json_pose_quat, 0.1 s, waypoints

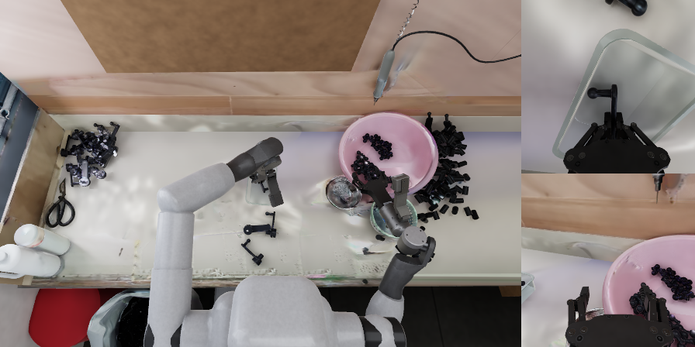R 468 -319 196, 92 29 -26, 29 -96 -2, 72. L 501 25 27, 6 7 -100, -36 93 4, 7. Camera 64 41 1126, 39 -1 -92, 1 -100 2
{"right": {"position": [0.468, -0.319, 0.196], "rotation": [0.099, -0.787, -0.112, -0.599], "gripper": 0.072}, "left": {"position": [0.501, 0.025, 0.027], "rotation": [0.038, -0.180, 0.982, 0.029], "gripper": 0.007}}

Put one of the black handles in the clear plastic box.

{"left": {"position": [0.500, 0.025, 0.025], "rotation": [0.038, -0.182, 0.982, 0.027], "gripper": 0.019}}
